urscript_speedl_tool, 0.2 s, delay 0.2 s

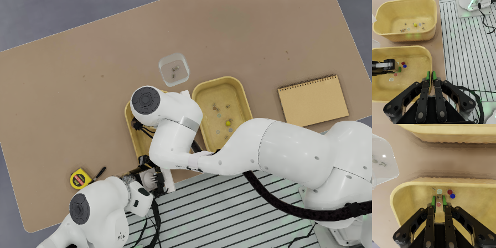R -95 1235 168, 0 100 -1, 43 -1 -90, 17. L -72 1188 16, 52 81 27, 30 12 -95, 5. Camera 1251, 0 99 13, 100 0 0

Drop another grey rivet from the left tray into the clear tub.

speedl(in_tool([0.002, -0.004, -0.001, 0.00, 0.00, 0.00]), a=5) # right
rq_move(255) # right
speedl(in_tool([0.000, 0.000, 0.000, 0.00, 0.00, 0.00]), a=5) # left
rq_move(255) # left
